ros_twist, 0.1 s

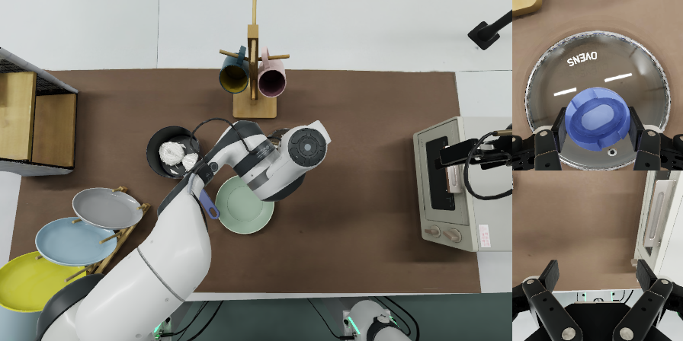R 519 -413 322, -13 -2 -99, -2 -100 2, 88. L 609 -109 50, 19 -4 -98, -25 -97 0, 60. Camera 458 -4 749, 12 0 -99, -1 -100 0

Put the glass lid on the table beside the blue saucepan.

right_twist: {linear: {x: 0.000, y: 0.000, z: 0.000}, angular: {x: 0.00, y: 0.00, z: 0.00}}
right_gripper: {position: 0.088}
left_twist: {linear: {x: 0.001, y: -0.002, z: -0.003}, angular: {x: 0.00, y: 0.00, z: 0.00}}
left_gripper: {position: 0.019}
